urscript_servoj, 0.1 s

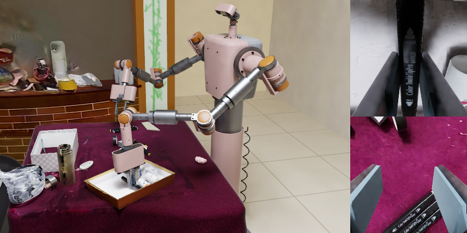R joints 144 -61 -118 -85 62 96 -25, 544 -271 137, 29 39 -88, 82 -58 1, 40. L joints -144 -84 145 -49 -41 92 33, 627 324 27, -4 10 -99, -92 -40 0, 14. Camera 945 1739 857, -32 -88 -34, -94 34 0
servoj([2.5197, -1.0630, -2.0585, -1.4774, 1.0778, 1.6809, -0.4362]) # right
rq_move(123) # right
servoj([-2.5105, -1.4704, 2.5230, -0.8625, -0.7132, 1.5982, 0.5787]) # left
rq_move(210) # left

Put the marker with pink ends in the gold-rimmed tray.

servoj([-2.5063, -1.4739, 2.5244, -0.8514, -0.7098, 1.5869, 0.5818]) # left
rq_move(166) # left
